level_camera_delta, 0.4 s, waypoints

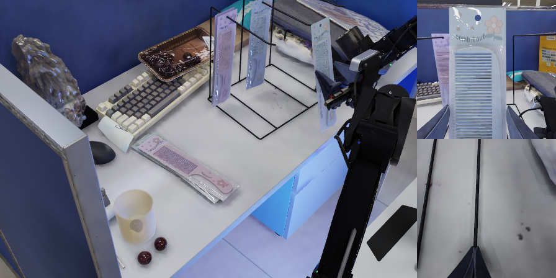R 310 831 1057, -50 78 37, 75 17 64, 4. L 271 638 882, -61 -16 77, 78 2 62, 60. Camera 843, 0 70 72, 100 0 0

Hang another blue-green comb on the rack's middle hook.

R501500501500500499496 L494507510500498500486
